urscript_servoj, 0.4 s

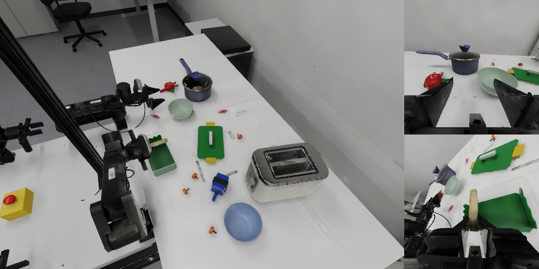R joints 91 66 41 -26 42 86, 113 -19 102, 65 48 -59, 5 -80 -60, 15. L joints -2 0 0 -6 -2 -3, 242 296 96, 99 0 -13, 1 -100 4, 88. Camera 123 -568 798, 24 58 -78, 92 -39 0
servoj([1.5896, 1.1570, 0.7167, -0.4588, 0.7325, 1.5027]) # right
rq_move(213) # right
servoj([-0.0419, -0.0008, -0.0004, -0.1120, -0.0264, -0.0539]) # left
rq_move(0) # left

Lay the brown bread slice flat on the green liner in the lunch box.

servoj([1.5867, 1.1629, 0.6906, -0.4177, 0.7161, 1.4960]) # right
rq_move(219) # right
